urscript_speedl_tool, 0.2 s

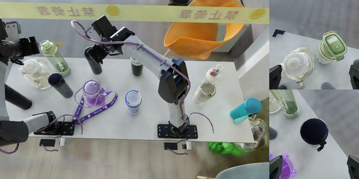R -173 665 514, -53 76 38, 58 -1 82, 88. L -469 598 478, -15 72 68, 98 0 22, 89. Camera 926, 0 91 42, 100 0 0

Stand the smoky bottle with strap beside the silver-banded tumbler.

speedl(in_tool([0.000, -0.002, 0.021, 0.01, 0.00, -0.01]), a=5) # right
rq_move(0) # right
speedl(in_tool([0.000, 0.000, 0.000, 0.00, 0.00, 0.00]), a=5) # left
rq_move(0) # left
